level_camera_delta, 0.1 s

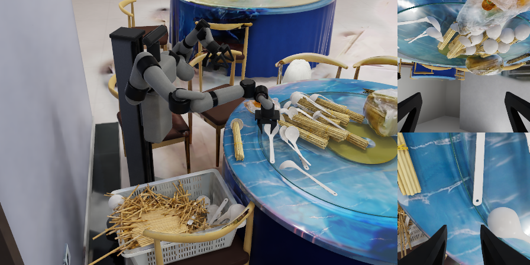R 293 969 1424, 6 100 4, 99 -6 -12, 35. L 152 827 1821, 73 61 -29, 35 3 94, 89. Camera 1136, 0 56 83, 100 0 0

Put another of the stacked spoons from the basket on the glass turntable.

R496503500499500502502
